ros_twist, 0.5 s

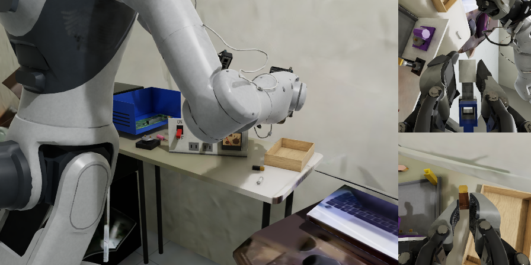R 481 -297 142, 78 43 -46, 41 -90 -15, 11. L 409 -140 230, -7 -81 -58, -24 -55 80, 19. Camera -517 -756 445, 75 58 -32, 61 -79 0

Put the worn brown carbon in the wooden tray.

right_twist: {linear: {x: 0.058, y: -0.066, z: -0.080}, angular: {x: -0.30, y: 0.32, z: -0.04}}
right_gripper: {position: 0.000}
left_twist: {linear: {x: 0.000, y: 0.000, z: 0.000}, angular: {x: 0.00, y: 0.00, z: 0.00}}
left_gripper: {position: 0.000}
